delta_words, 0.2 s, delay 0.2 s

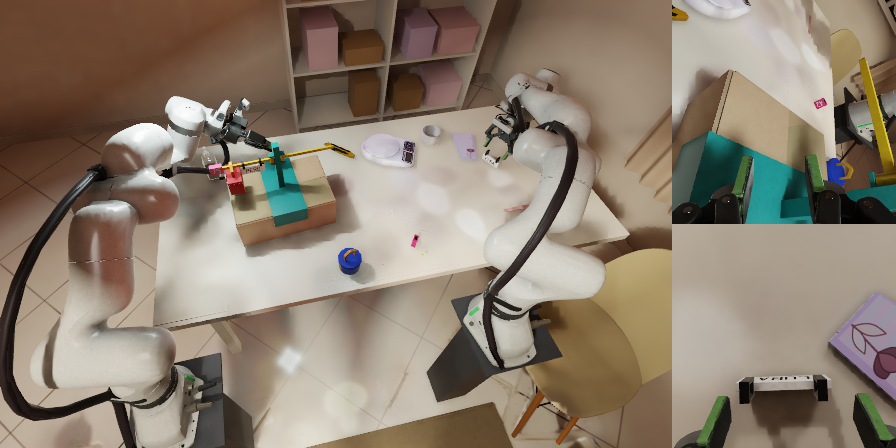R 649 1039 1110, -34 91 -24, -60 -1 80, 85. L -221 861 948, 90 41 -10, 28 -75 -60, 38. Camera 1084, 0 81 59, 100 0 0

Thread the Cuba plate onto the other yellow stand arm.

R right 8 up 2 near 3 tipnear 1 ccw 1 tipright 1 open 1 L tipaway 0
